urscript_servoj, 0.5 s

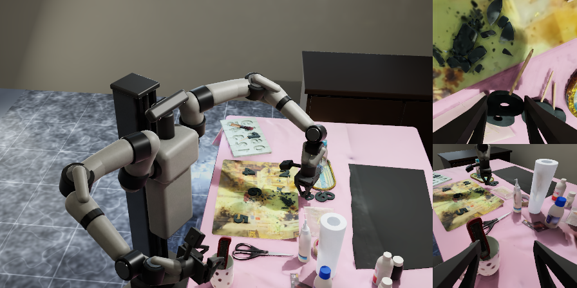R joints -70 92 -75 -96 77 -23 -80, 421 -270 234, 18 95 -27, 98 -19 1, 57. L joints -84 63 -87 -82 -58 -65 -23, 410 336 45, -1 -1 -100, -4 100 -1, 39. Torso joints 440. Base. Camera 1007 -1072 1285, -48 67 -56, 81 58 0
servoj([-1.2159, 1.6063, -1.3175, -1.6815, 1.3422, -0.3946, -1.3876]) # right
rq_move(92) # right
servoj([-1.4647, 1.1007, -1.5229, -1.4319, -1.0121, -1.1403, -0.3940]) # left
rq_move(144) # left
set_torso([0.440])
set_base([0.000, 0.000, 0.0000])

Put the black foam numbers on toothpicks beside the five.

servoj([-1.5478, 1.1318, -1.5638, -1.4962, -0.9140, -1.1494, -0.4639]) # left
rq_move(164) # left
set_base([0.000, 0.000, -0.0002])
